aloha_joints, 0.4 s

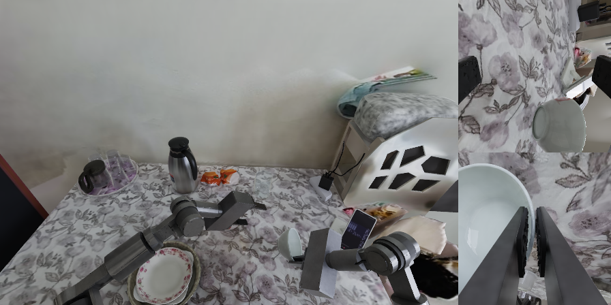R joints 112 -77 -102 -111 30 99 135, 407 -213 80, 40 31 -86, -88 40 -27, 6. L joints -111 -101 142 -85 -19 53 -67, 562 -91 120, 36 -72 -59, 7 -61 79, 94. Torso joints 257. Base. Camera 56 1 798, 79 0 -61, 0 -100 0
[-1.939, -1.760, 2.478, -1.476, -0.335, 0.921, -1.178, 1.00, 1.951, -1.347, -1.783, -1.937, 0.522, 1.724, 2.353, 0.06, 0.257, 0.000, 0.000, 0.000]

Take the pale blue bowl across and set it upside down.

[-1.881, -1.754, 2.490, -1.478, -0.333, 0.797, -1.271, 1.00, 1.821, -1.333, -1.652, -1.873, 0.711, 1.466, 2.328, 0.00, 0.257, 0.000, 0.000, 0.000]
